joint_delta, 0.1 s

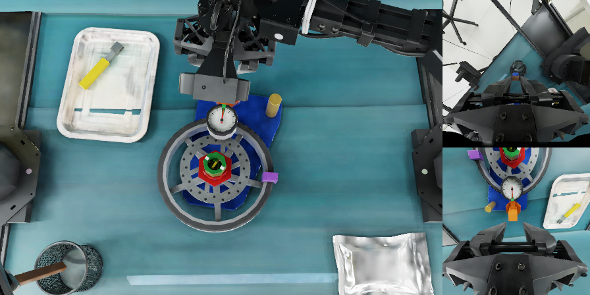R joints -17 27 -26 0 87 -100, 155 3 175, 3 1 -100, 14 99 2, 44. L joints -36 -19 19 -16 91 97, -196 292 260, -20 16 -97, 71 71 -3, 17. Camera -163 5 775, 28 1 -96, 0 -100 -1

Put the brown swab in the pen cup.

R501502509509500502501 L496503509490503495483
